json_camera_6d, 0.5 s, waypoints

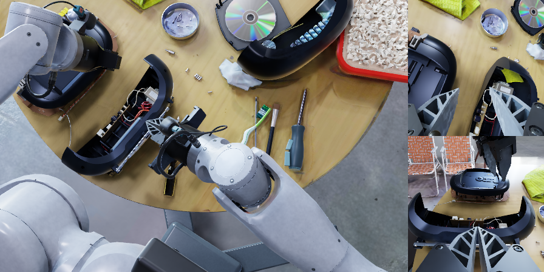R -104 -24 957, -66 -37 65, 61 -77 17, 0. L -198 -147 993, 26 -2 97, 93 26 -24, 41. Camera 1080, 0 -22 -98
{"right": {"position": [-0.104, -0.024, 0.957], "rotation": [-0.441, -0.513, -0.737, 0.609, -0.774, 0.174], "gripper": 0.000}, "left": {"position": [-0.198, -0.147, 0.993], "rotation": [0.250, -0.965, -0.082, 0.934, 0.263, -0.243], "gripper": 0.041}}

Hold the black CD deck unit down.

{"right": {"position": [-0.185, -0.067, 1.000], "rotation": [-0.478, -0.564, -0.673, 0.642, -0.748, 0.171], "gripper": 0.000}, "left": {"position": [-0.342, -0.200, 1.019], "rotation": [0.539, -0.830, -0.144, 0.812, 0.557, -0.172], "gripper": 0.042}}
